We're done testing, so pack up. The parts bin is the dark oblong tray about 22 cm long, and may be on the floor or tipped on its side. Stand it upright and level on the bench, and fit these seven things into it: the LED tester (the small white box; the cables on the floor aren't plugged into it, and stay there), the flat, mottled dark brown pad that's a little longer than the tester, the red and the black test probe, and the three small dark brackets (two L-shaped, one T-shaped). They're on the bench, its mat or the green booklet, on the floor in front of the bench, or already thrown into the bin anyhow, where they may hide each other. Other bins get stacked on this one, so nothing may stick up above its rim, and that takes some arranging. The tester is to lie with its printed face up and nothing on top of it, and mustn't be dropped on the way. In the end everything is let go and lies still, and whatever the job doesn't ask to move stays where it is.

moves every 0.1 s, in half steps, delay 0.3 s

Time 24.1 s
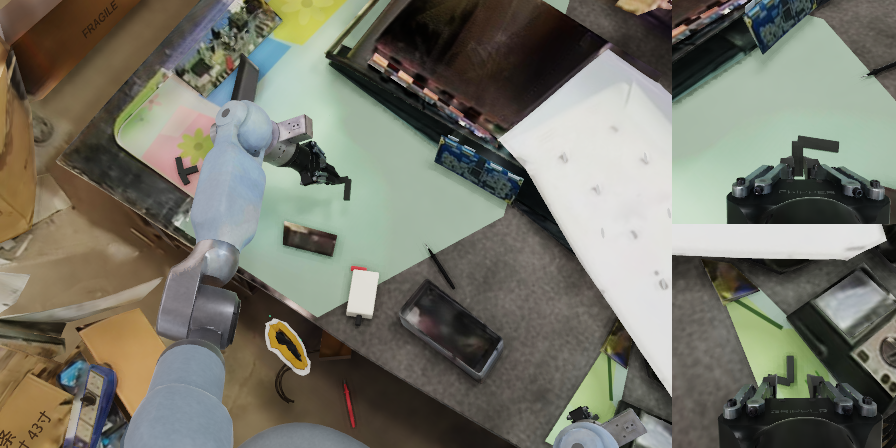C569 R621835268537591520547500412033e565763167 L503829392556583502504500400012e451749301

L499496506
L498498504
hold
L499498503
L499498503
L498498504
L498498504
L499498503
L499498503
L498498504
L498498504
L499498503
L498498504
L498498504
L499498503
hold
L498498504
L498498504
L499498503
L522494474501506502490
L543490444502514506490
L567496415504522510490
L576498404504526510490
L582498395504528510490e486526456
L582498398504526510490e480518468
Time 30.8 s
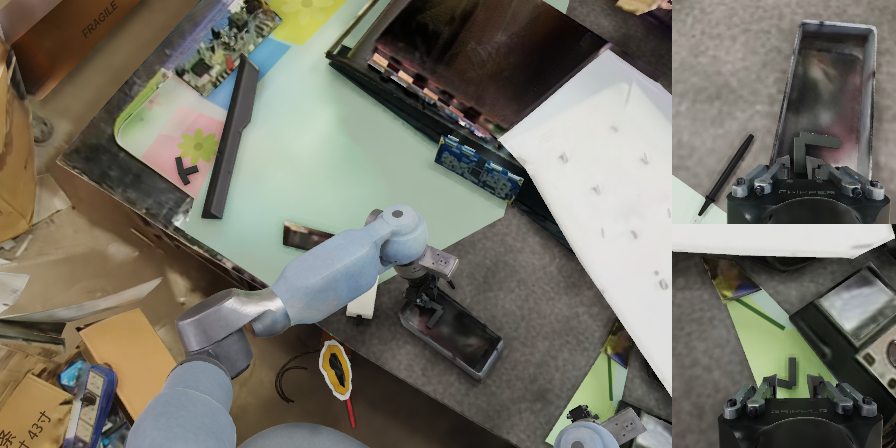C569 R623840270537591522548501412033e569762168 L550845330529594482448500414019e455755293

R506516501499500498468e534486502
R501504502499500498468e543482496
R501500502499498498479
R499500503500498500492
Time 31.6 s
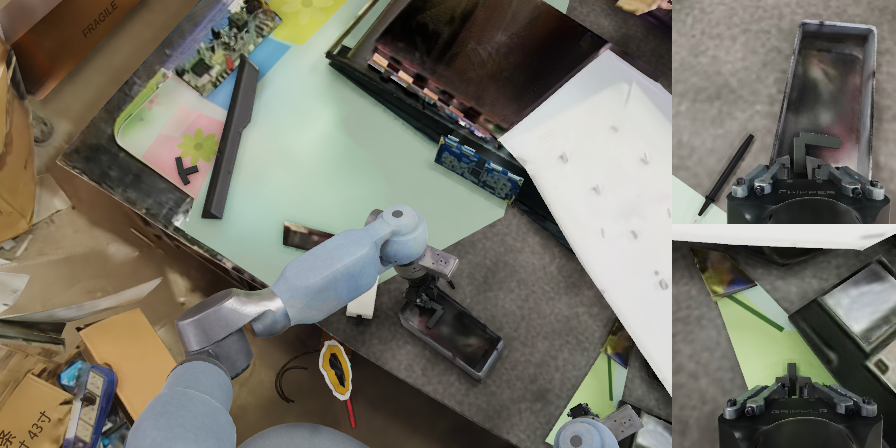C569 R626846271538590521549500413009e580758168 L550845330529594482448500414019e454755293

R498478501 L500480500
R498456501 L500460500
R502434506e532480487 L504442502
R499428506e542474485 L505434504
R470430531502486499492 L472436523504504500500
R430442554503474501492 L436442541508506502500e437464538
R400468571503464501492e524492523 L403468560510508505518e422456541
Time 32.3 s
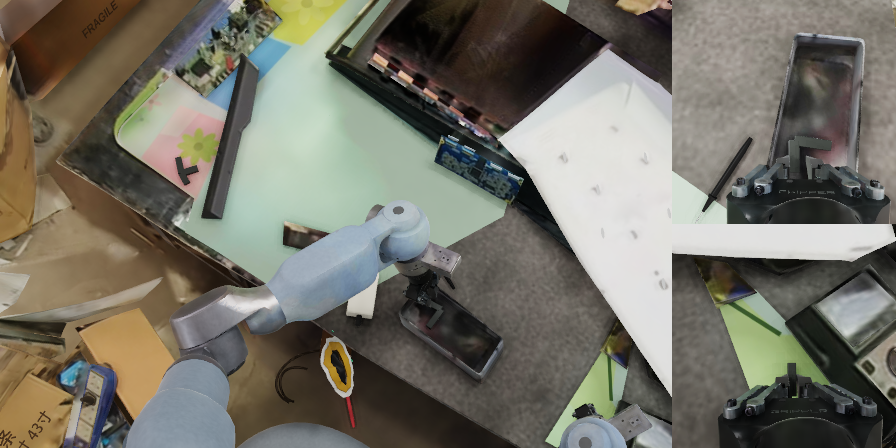C569 R626835270537591519548499412009e584756167 L550836328528594481448499414019e450753295

R387488579503460501492e530492536 L389488564511512510518
R386496578502458499492 L382498564509512511512
R384496579500458500492 L381498562511512510500
R381496581501458502492 L381500562511510510500e429450519
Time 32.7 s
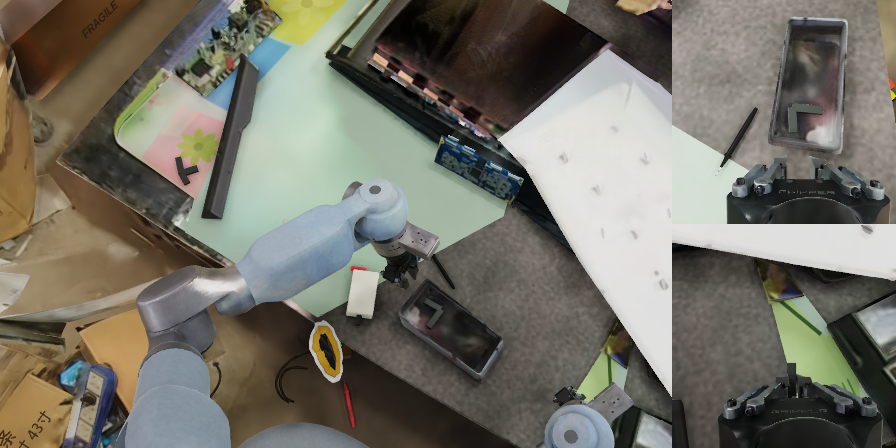C569 R609829282532591528567500426009e588755171 L532829339523596485443501418034e438747301

R387496579502458499492e521494570 L382500561510510508500e434446519
R389500576500458500492e525488576 L379500563509512511500
R390498577500458500492 L379500563509510511500
R390500577499458498492 L379500563509510511500
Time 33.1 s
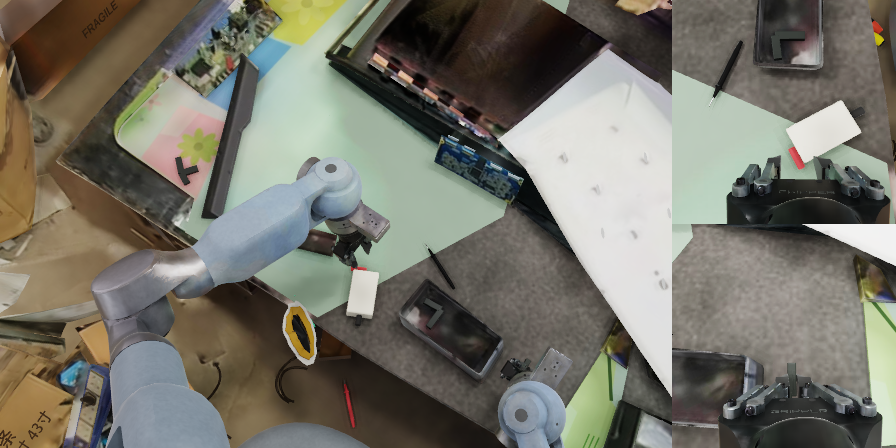C569 R585828298522590537586500450009e590755183 L508829351516598490435503424036e425738304

R389500576499458498492e530464609 L376502563509510511500
R396500576501458497492 L377502564510510508500
R402502572501458497492 L377502564510510508500e460456504
R430514550501468497492e510456591 L375500564509510511500e467458504
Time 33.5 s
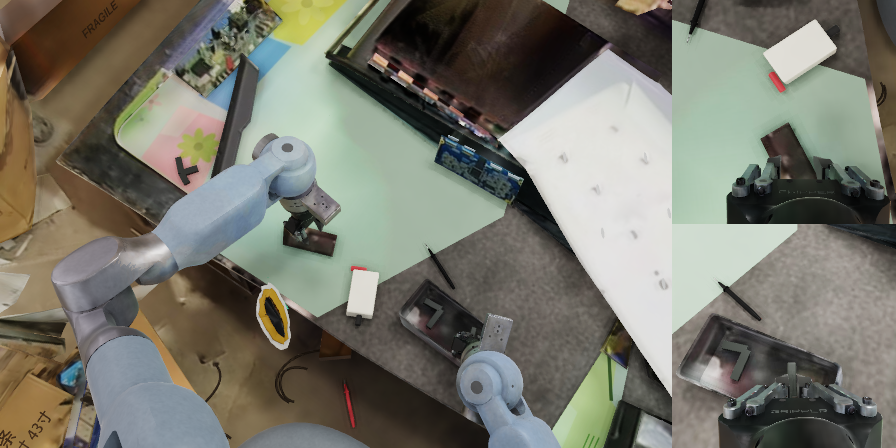C569 R561828313509591541598501479009e594751201 L483828364509600495428503430036e415730305

R462522534501478497492 L375498564509510511500
R487520513499490498492 L377498564511510510500
R498506504 L375500564509510511500
Re520466528 L376502563509510511500
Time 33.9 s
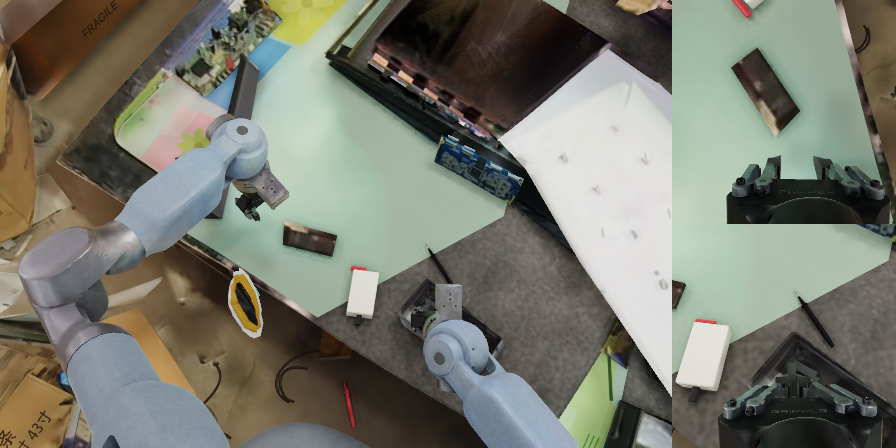C569 R545830325499590543600500502009e597744219 L459829377503600502422503437036e408722306

Re524458534 L377500564509508511500
R508496505 L380506560509508511500
L386512559511510510500
Re512472523 L423528540507508507500
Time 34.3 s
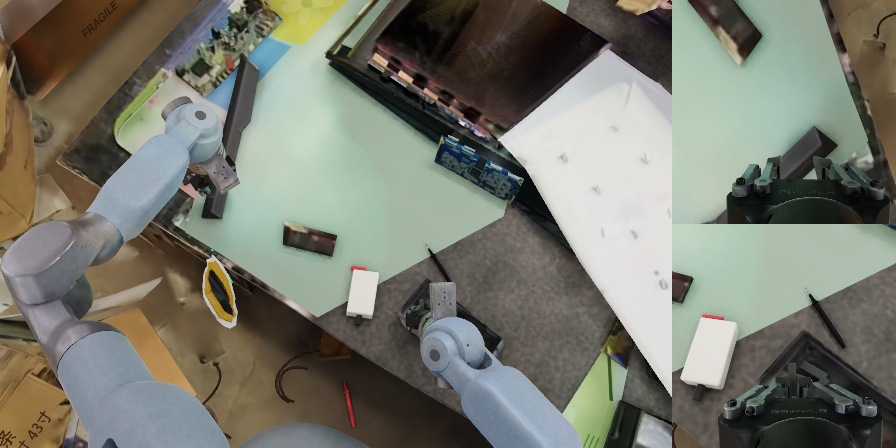C569 R544831325498590543600500503009e598740223 L434829390496600509417501445036e405718306

Re516464528 L459540521503504505500
R505498504 L493528507
L497508502
L500498504
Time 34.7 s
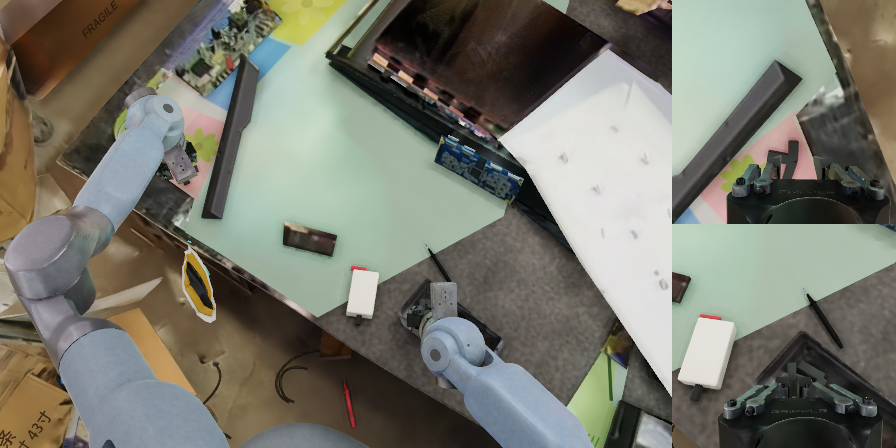C569 R545831325499590543600500503009e600735227 L418834399492599515413500451036e407718308

R496500500 L501498502
R496500500
hold
hold
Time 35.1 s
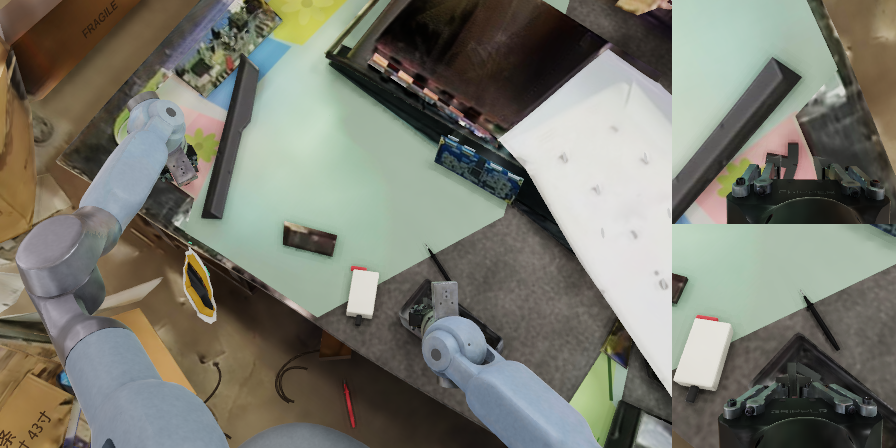C569 R545831325499590543600500503009e601733228 L417835399491599515413500450036e409720308

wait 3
R501508497500498500492
R502516496500496500492
R504532495e499486517
R505546497e492490521
R507544500
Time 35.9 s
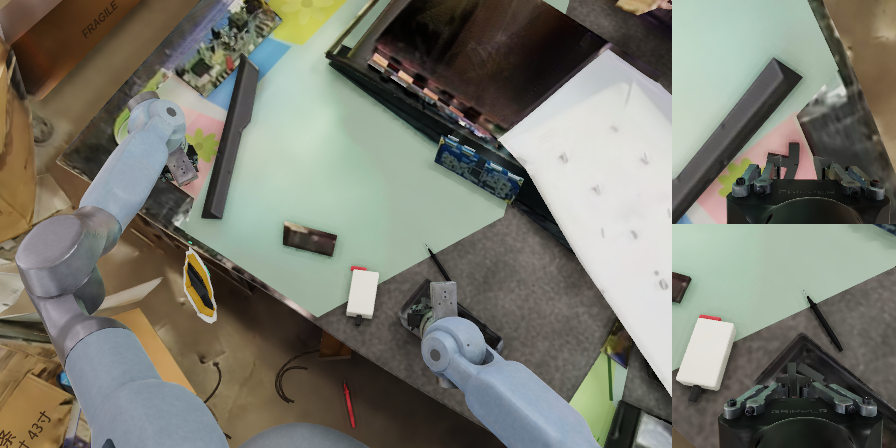C569 R544832325498590543600500505009e601733229 L417835399491599515413500450037e409720308

R507540500
R503536498
R502532496
R503518501499500498514e494494513
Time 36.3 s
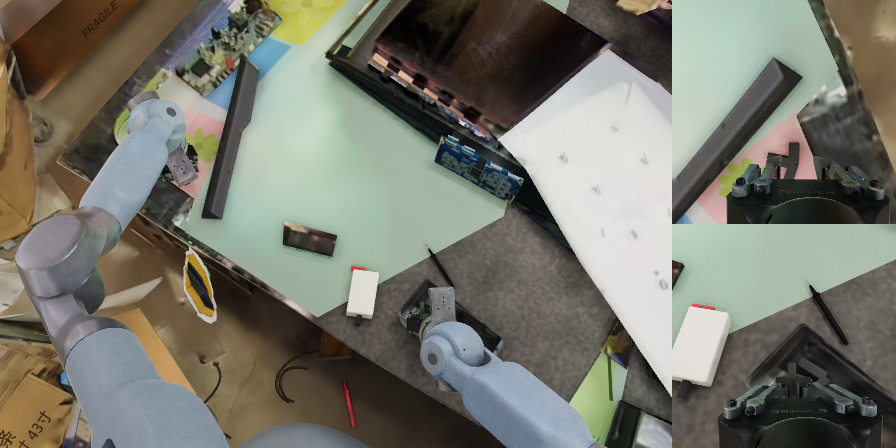C569 R544841325498590543600500505009e599733231 L417835399491599515413500450037e409720308

R502506499499500498508e500488514
R503500501500500500505
hold
hold
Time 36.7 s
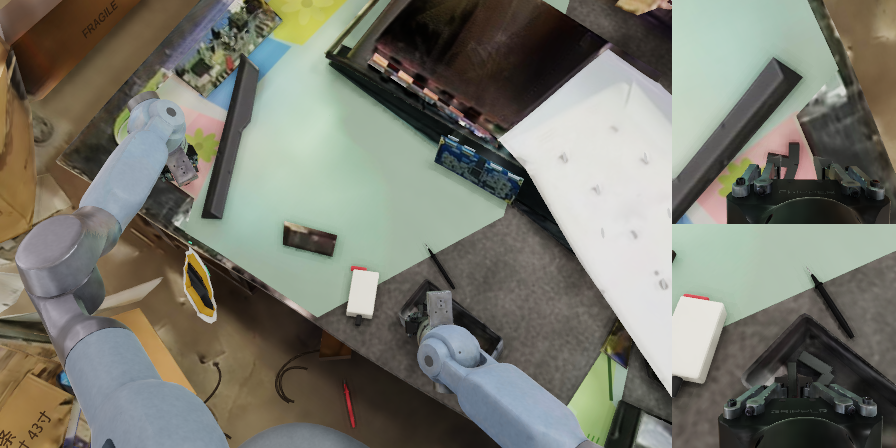C569 R544845325498590543600500505017e598734232 L417835399491599515413500450037e409720308

hold
hold
hold
hold
hold
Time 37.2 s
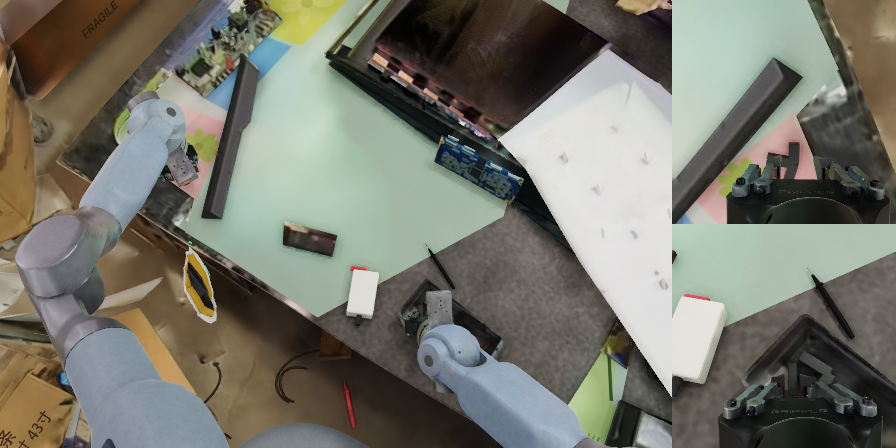C569 R544845325498590543600500505017e598733233 L417835399491599515413500450037e410720308

L500516504
L501532509
L500546507
L494550506
L490542504
L492532503
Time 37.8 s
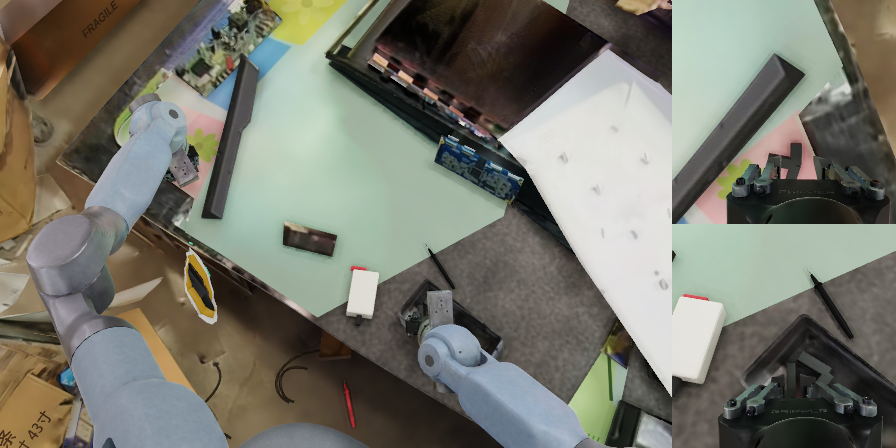C569 R544845325498590543600500505017e598733233 L418840401492598515413500451037e414723310

L497514502501500502463
L497504499501500502463
L499502498498500501475
L499502498498500501486e503492508
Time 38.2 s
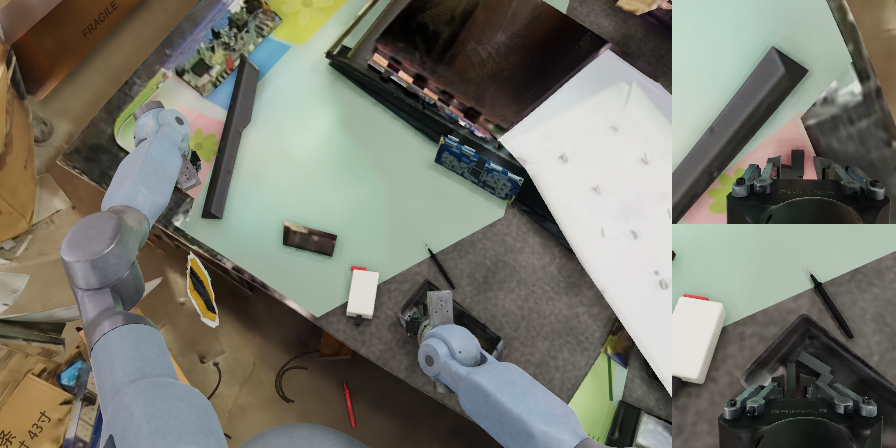C569 R544845325498590543600500505017e598733233 L417847402491598516413500451025e421726312

L501500497500500500486e499492506
L499502498498502501486
L502502499
hold
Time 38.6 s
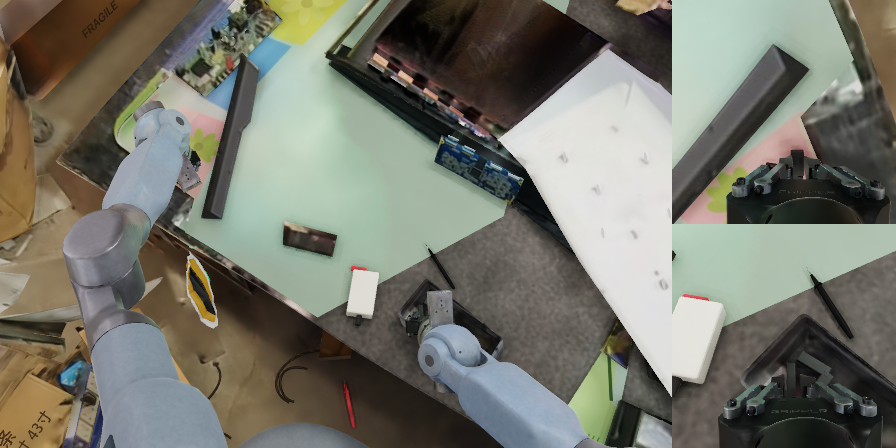C569 R544845325498590543600500505017e598733233 L417847401491598516413500450014e421725313

hold
R500480500 L501478497
R500460500 L501456497
R497440502 L502434503
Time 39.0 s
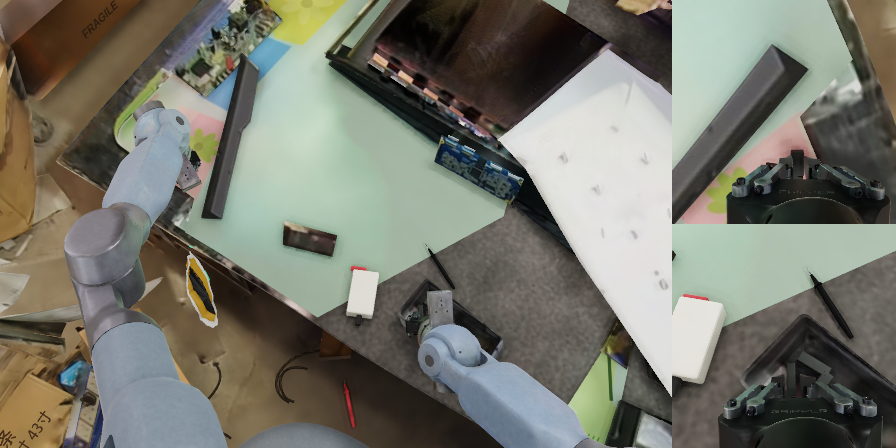C569 R544845325498590543600500505017e599732233 L416847402491598515413500450014e419724312

R494434502 L506428501
R525436491503490501500 L540436484502510499490
R558440479503482501500e568430473 L569448463502516499490
R598462468504478500516e576418456 L605476438499524498490
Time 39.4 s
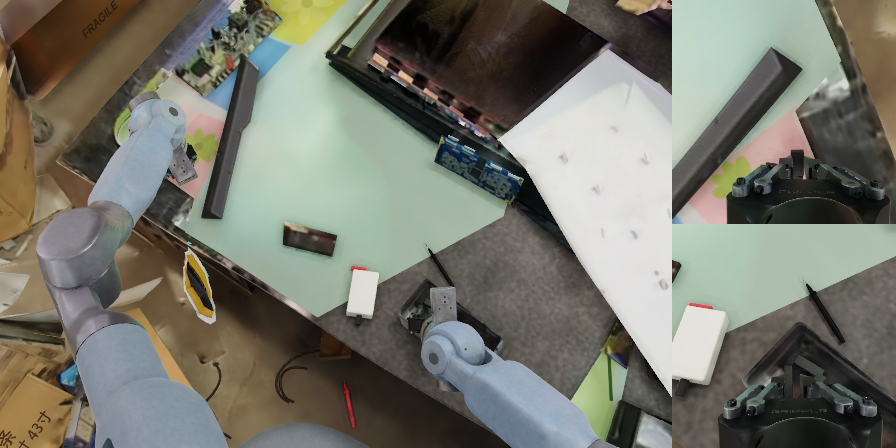C569 R545835324498591542600500504017e604727231 L416835401491599514413499450014e411719310

R607480463504474500516 L618494429499528498490
R617494453503474498511 L622504424499528498490
R615492457504474500500 L617504423500528500490
R615490457506474501500 L614502422500528500490
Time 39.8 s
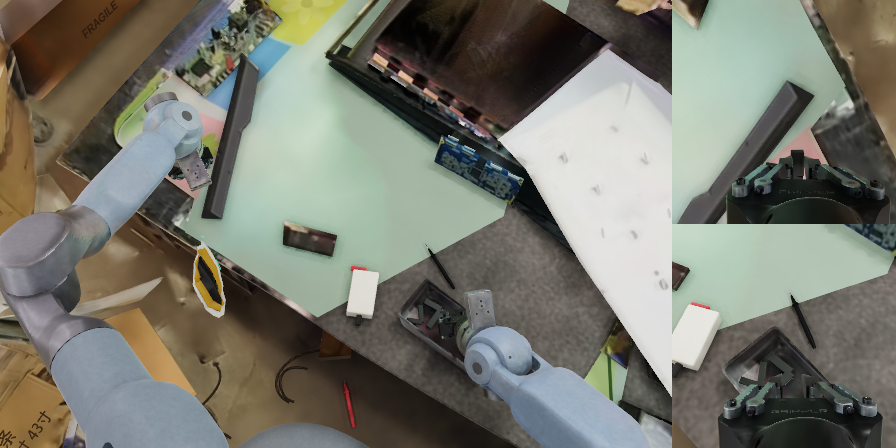C569 R562827319490589544598501520030e616715223 L433828392493598517407500462014e403714307

R622492457504474500500 L614500422497528499490
R608496464503480498500 L615502424497528499490
R593496474503484498500 L621502425499526498490
R557500482502488499500 L621500425499526498490
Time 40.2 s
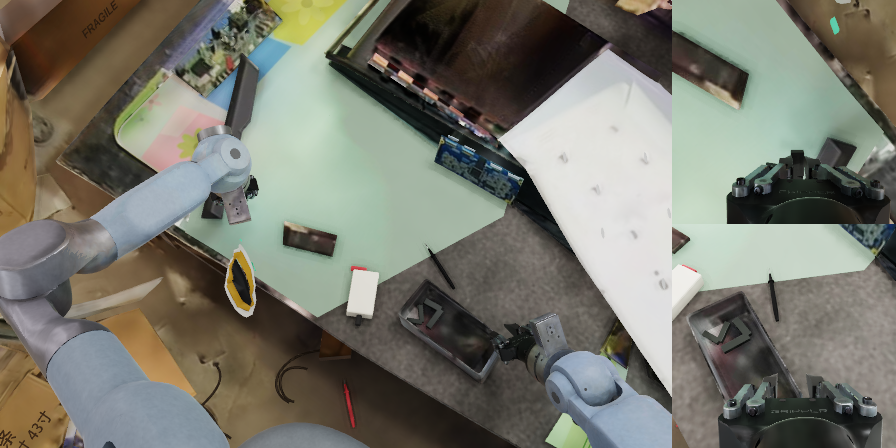C569 R584824310479587545591501541032e625703211 L455828377496598518402499480014e402715305

R543500489e504500483 L620498428499528498490
R516500495e501506490 L620500428500526500490
R506502498 L617500427502526499490
R502504499 L619498426499526498490
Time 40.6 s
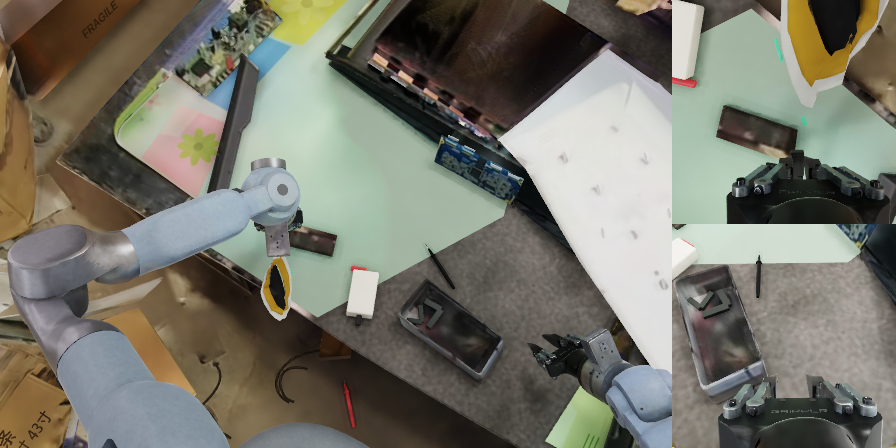C569 R597824306476586544588500548032e628699206 L479829362499598517400499499014e407720307

L615498427499526498490
L618498429501526497490
L615500427500526500490
L616498428500528500490
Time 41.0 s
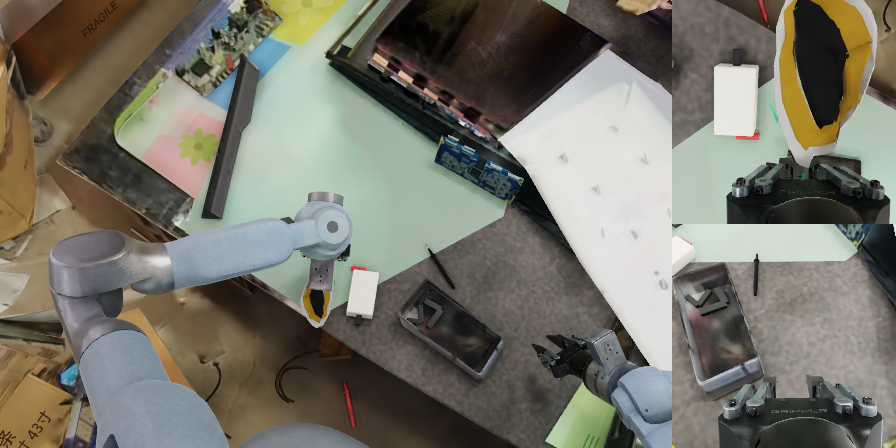C569 R598824306476586544588500548032e628699205 L502829347502598518401499516014e418728308

L616498428499526498490
L611500432500526500490
L606502435500526500490
L577512453500520500490
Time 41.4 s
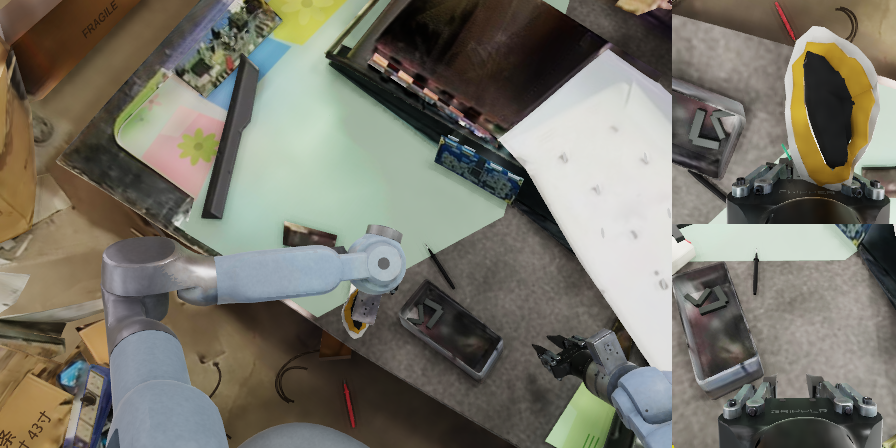C569 R598824305476586544588499548032e628699205 L526829332506598517406500535014e433736309

L548524474500514500490
L516518492501506502490e523494509
L503506498e510488512
L500498504
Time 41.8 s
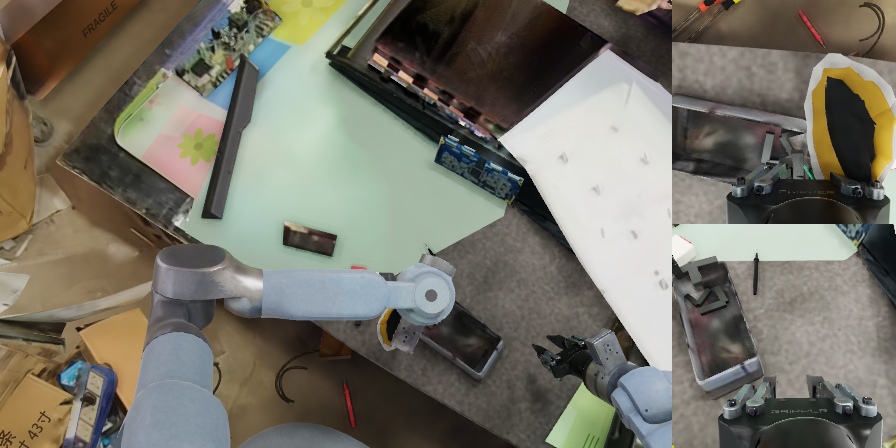C569 R598824305476586544588499548032e628699205 L542831322509598515412500548014e445741309

L498500504
hold
hold
hold
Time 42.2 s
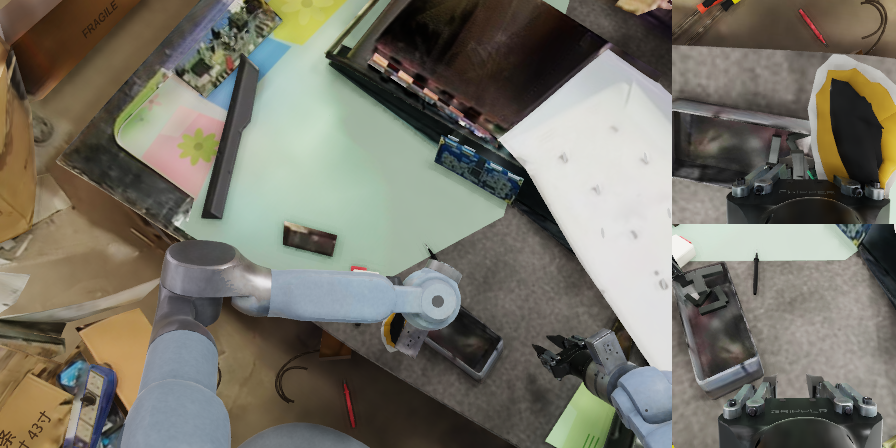C569 R598824305476587544588499548032e628699205 L543832322508598516413499549014e448740310

L498508501
L496516500
L496540500
L496560498
L496554493e512506497
L497538495e512502500
L500516500500500500514
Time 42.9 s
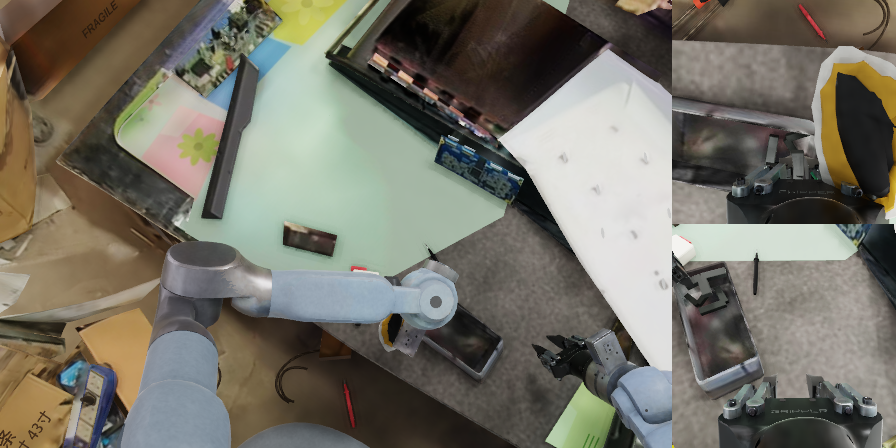C569 R598824305476587544588499548032e628699205 L543838323509598516413500549014e448741310

L502504499500500500507
hold
hold
hold
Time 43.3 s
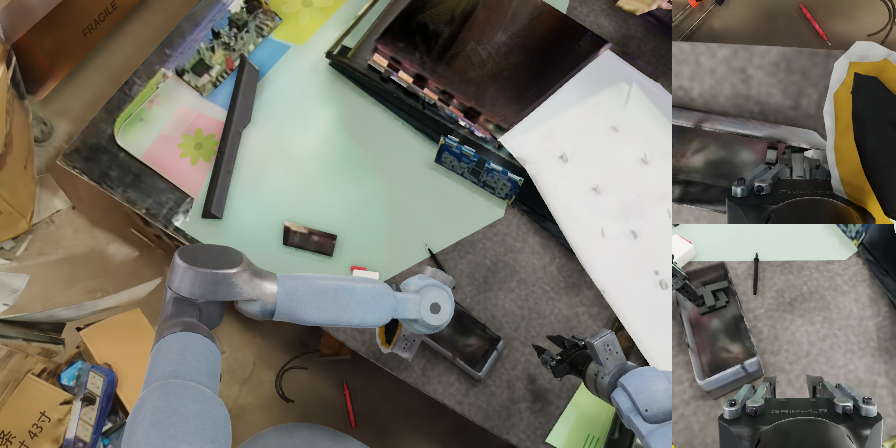C569 R598824305476587544588499548032e628699205 L542843322508598516413500549022e449741309

hold
L501464497
L499426498
L486420523497484495500
L466434540493466493500
L432466560488446493540
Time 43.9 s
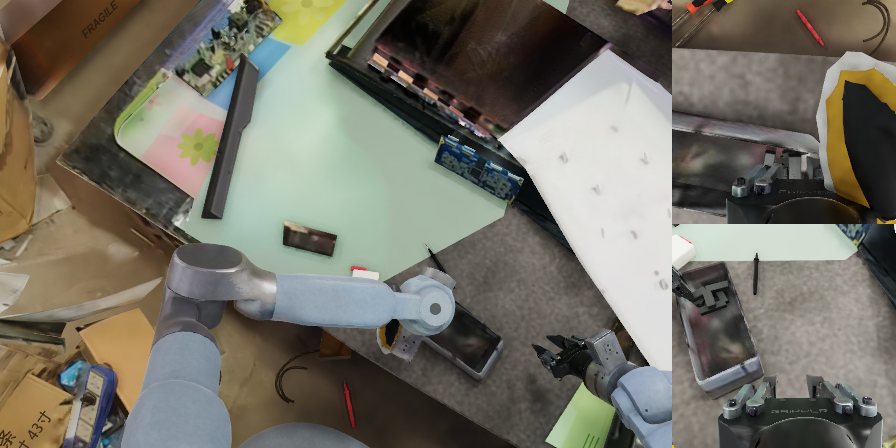C569 R598824305476587544588499548032e628699205 L541837321507599515413498548021e447740310

L419488566483436492540e426472502
L405498575483432492540e423470499
L405496582486430493523
L405498575484430494511
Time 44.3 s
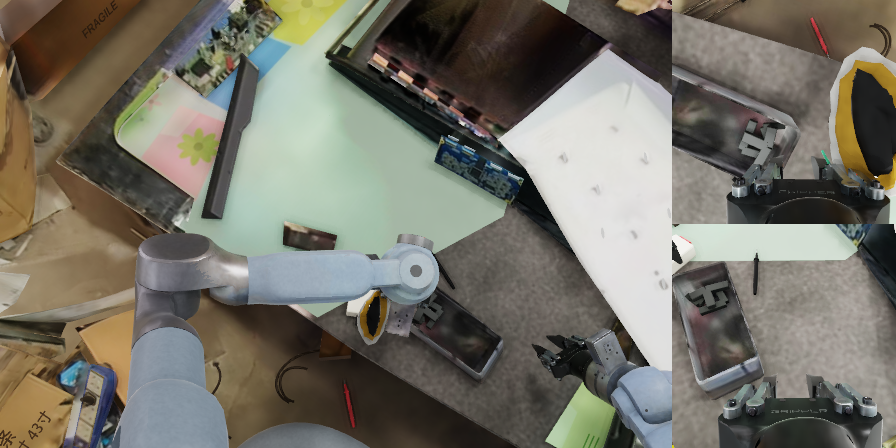C569 R598824305476587544588499548032e628699205 L529829330508599508401507515051e436735311

L405500575484430494500
L405500578483430492500
L405500578483430492500
L401500580484430494500
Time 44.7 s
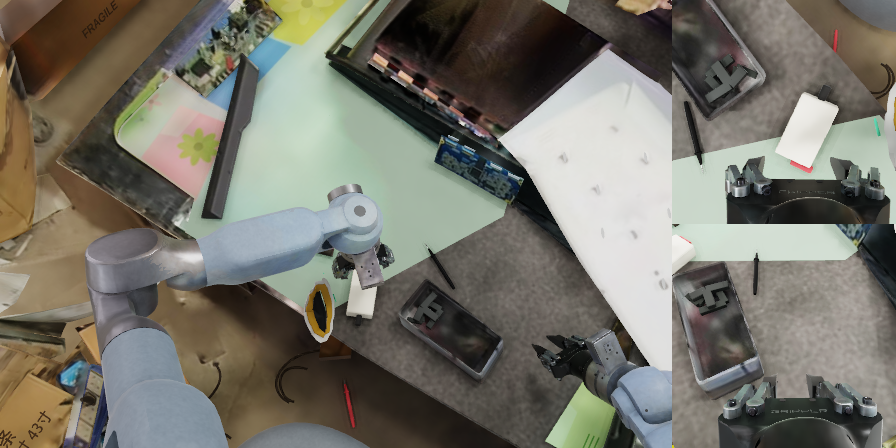C569 R598824305476587544588499548032e628699205 L511829345511599500408510463073e422731309

L402500577484430494500
L415508568484432494500
L430518557485434495500
L459530533488450496500
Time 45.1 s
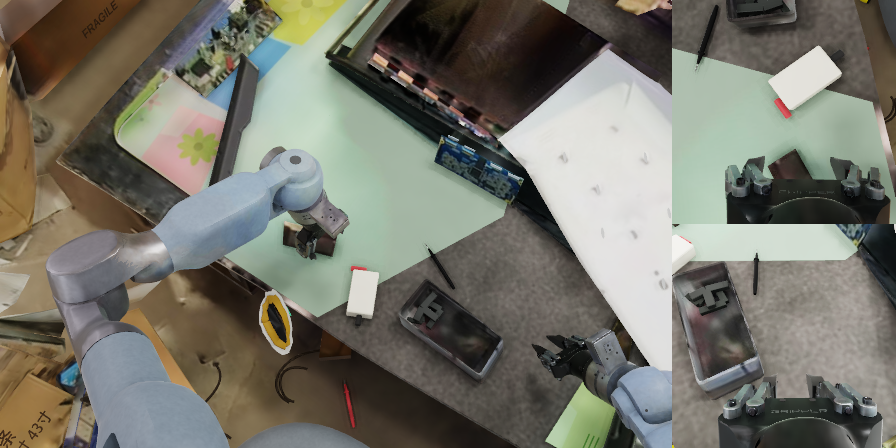C569 R598824305476587544588499548032e628699205 L492829359519598494438507422073e414728306

L486536516491466496500
L502522503496484498500
L499506503
L500498504
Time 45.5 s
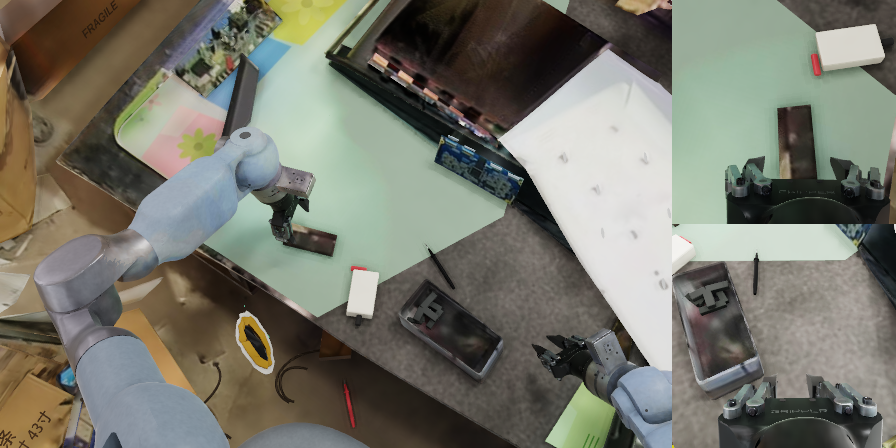C569 R598824305476587544588499548032e628699205 L483834367524597493471500404073e412729304

L500496504
L500496504
L500496504
L500496504
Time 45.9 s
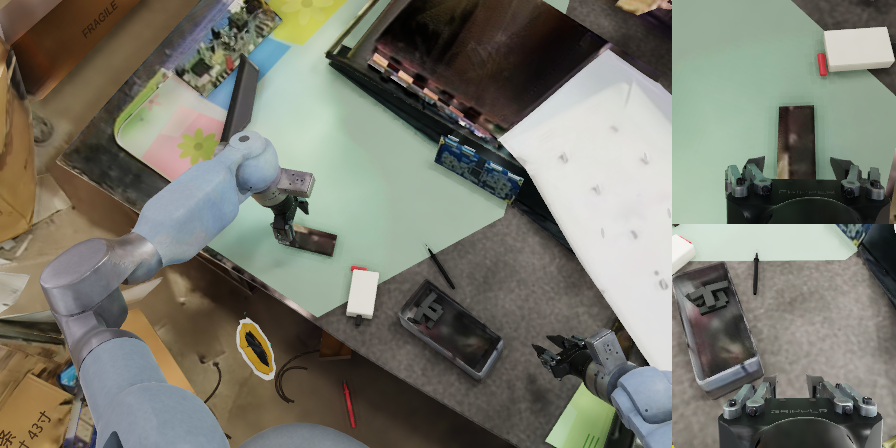C569 R598824305476587544588499548032e628699205 L483835367525597493473500404073e414731304

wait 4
L505516497
L508530495
L511548491
L510556489
L508548490
L506534494
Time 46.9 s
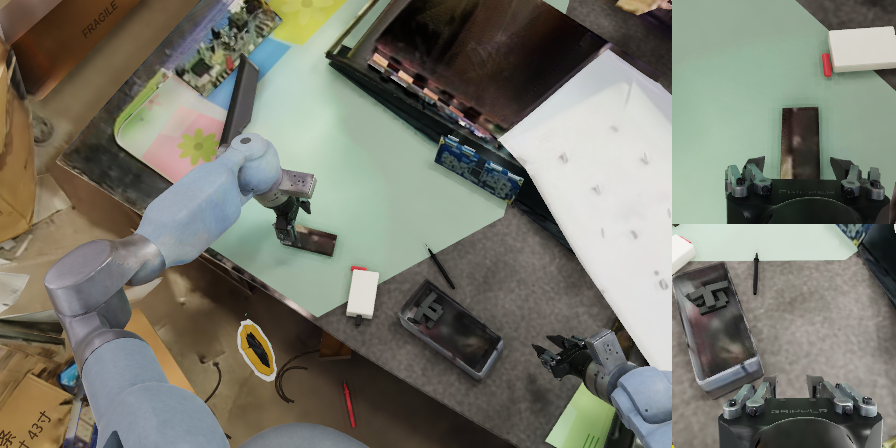C569 R598824305476587544588499548032e628699205 L485839367525597494473501404073e416732304

L502516499498500501462
L502506499498502501462
L502502499500502500473
L501504497500500500486
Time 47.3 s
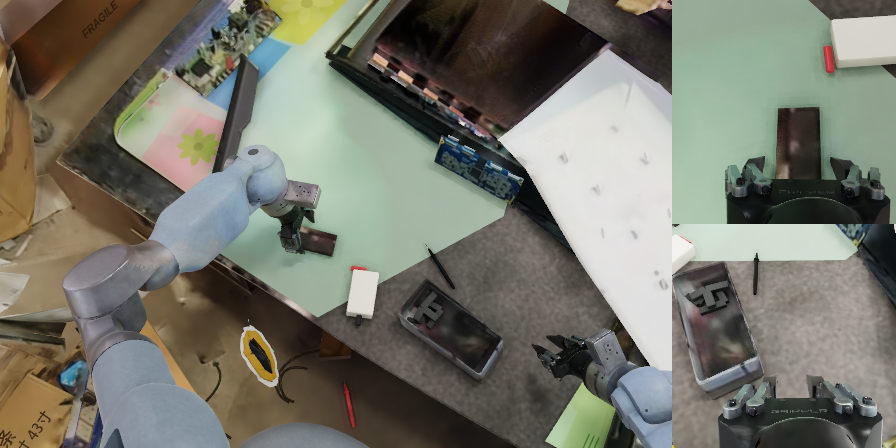C569 R598824305476587544588499548032e628699205 L486846366525597493473500404063e419735303

L501504497500500500486
L501502497498500501486
L501502497
L501504497
L501504497
L500504496
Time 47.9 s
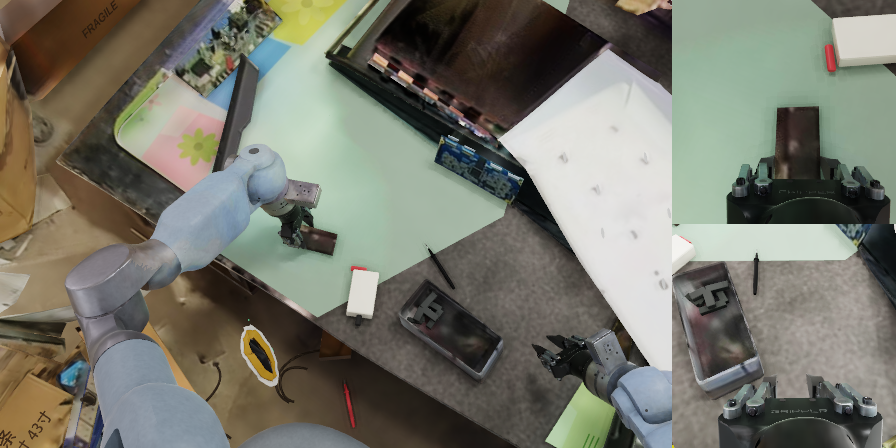C569 R598824305476587544588499548032e628699205 L486846367525597493473500404050e420736304

L501504494
L501502494
L501502497
L501504497
L500504496
L500504496
L501502497
L501502497
L500504496
L500504496
L501502497
L501502497
L500504496
L500504496
L501502497
L501502497
L501504497
L500480496
L500456496
L502434499
L504426500
L535436477502506499490
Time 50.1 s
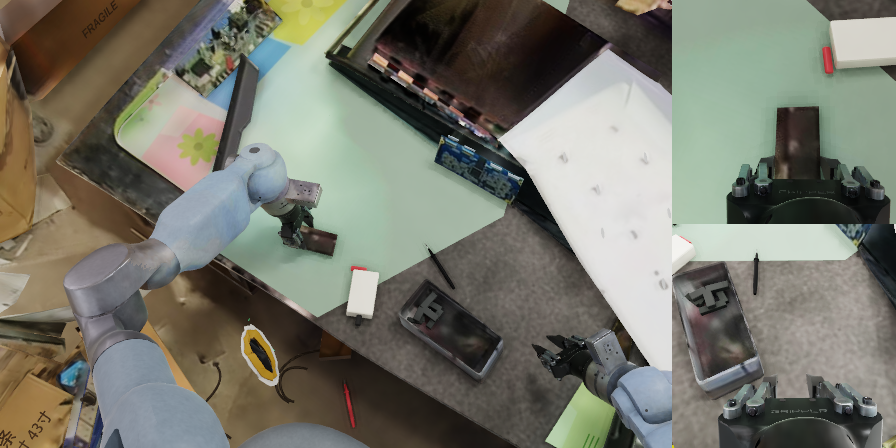C569 R598824305476587544588499548032e628699205 L486842366524597493473499404050e418734304

L565446456502510499490
L596472431499516498490
L605492423499518498490
L617500416499520498490
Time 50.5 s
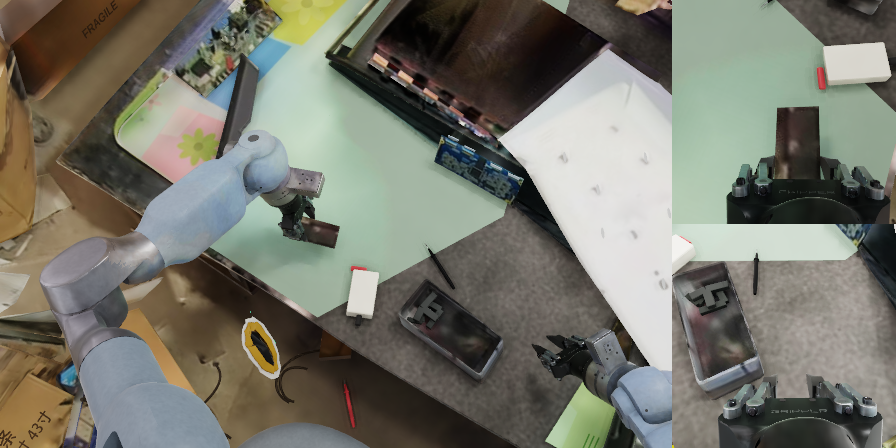C569 R598824305476587544588499548032e628699205 L492829363524597493471500404050e415731304

L614500418500520500490
L615498420499518498490
L613496421499518498490
L610498423500518500490
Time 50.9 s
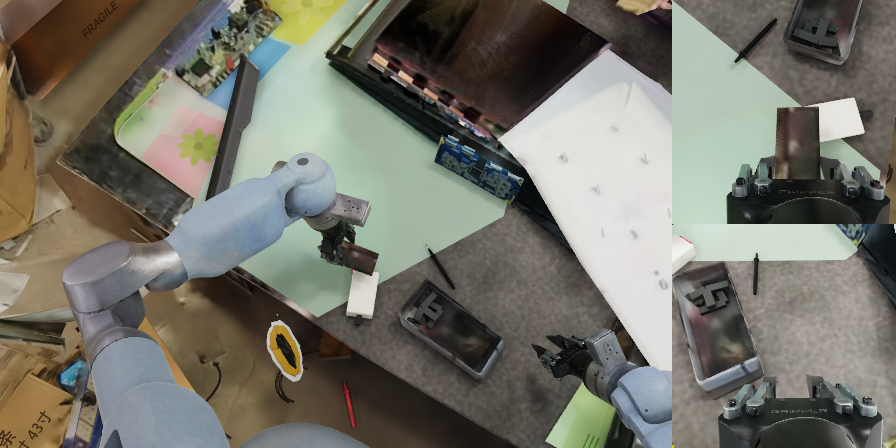C569 R598824305476587544588499548032e628699205 L513829347523597490459500409050e422735305

L611498422500518500490
L611498422500518500490
L611498422499518498490e588528493
L606502425500516500490e589526491
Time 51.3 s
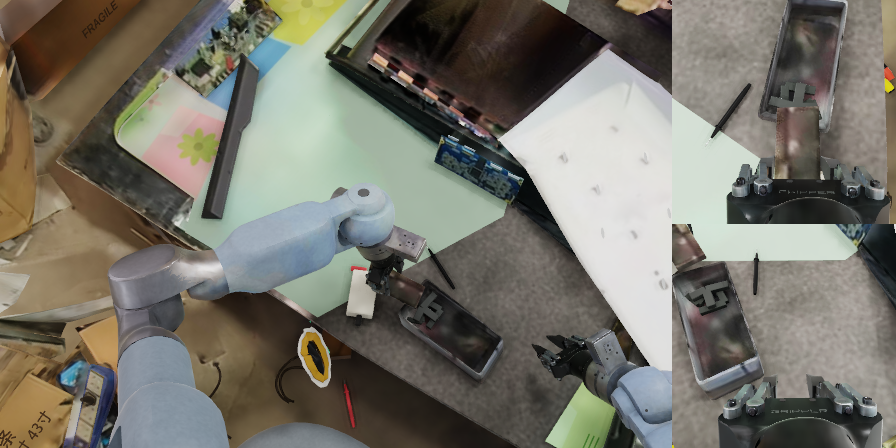C569 R598824305476587544588499548032e628699205 L535828331522597487449500414050e436741306

L600504426498516501490
L573512446500514500490
L544522469500508500490
L516520488
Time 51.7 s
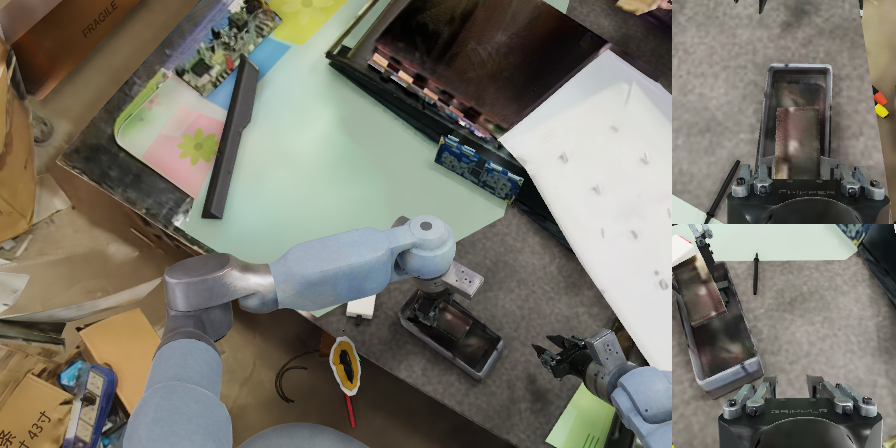C569 R598824305476587544588499548032e628699205 L557828316520597484439500421050e452746305

L505506497
hold
hold
hold
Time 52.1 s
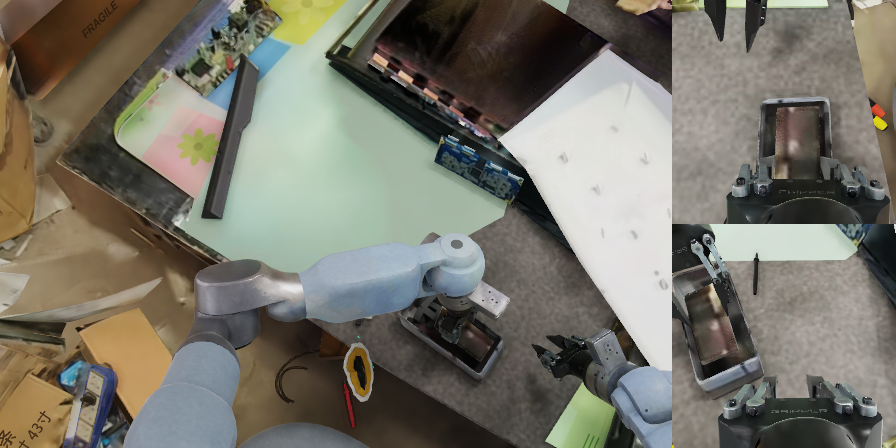C569 R598824305476587544588499548032e628699205 L563831312520597483436499423050e460747304

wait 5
L502508496
L503516493
L506534491
L507548488
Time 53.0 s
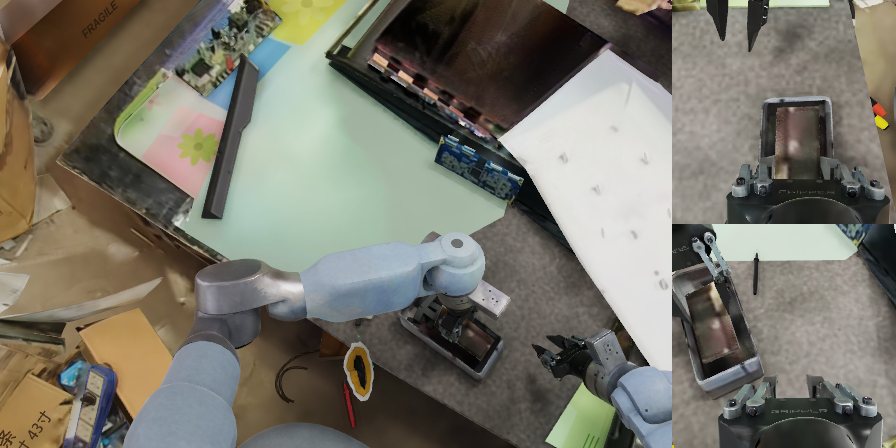C569 R598824305476587544588499548032e628699205 L563831312520597483436500423050e461747304

L506550487
L502544489
L502536492
L502532492
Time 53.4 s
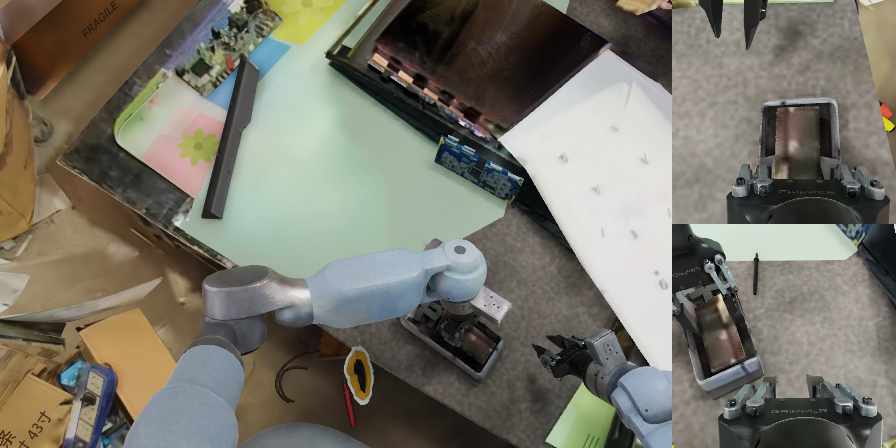C569 R598824305476587544588499548032e628699205 L565839311520597483436500423050e463749301

L501518494500500500514
L498508497500500500505
hold
hold
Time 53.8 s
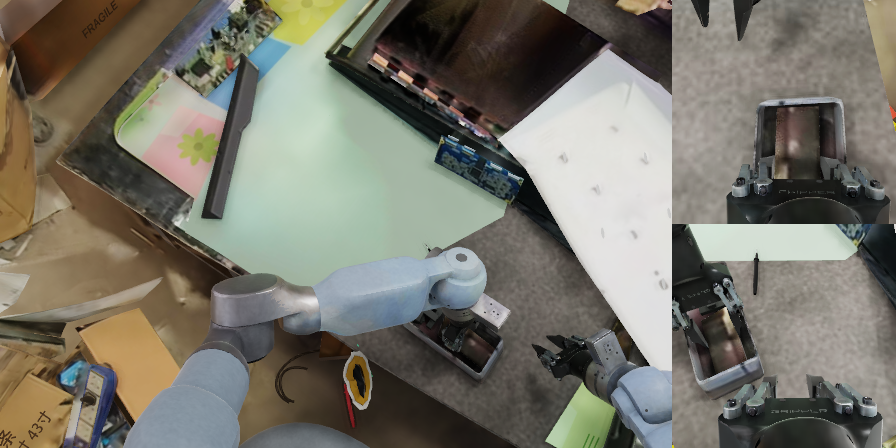C569 R598824305476587544588499548032e628699205 L566844309520597483436500423052e465750299

L498502497
hold
hold
hold
